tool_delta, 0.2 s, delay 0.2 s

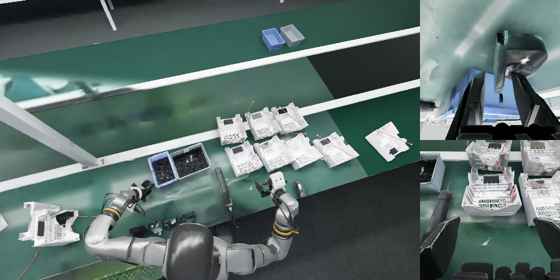R 257 858 216, -29 61 73, 94 4 34, 82. L -285 995 195, 28 87 40, -83 1 56, 28. Camera 1031, 2 91 42, 100 -2 0

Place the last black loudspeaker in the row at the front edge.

R500500500 L494501499499498500472
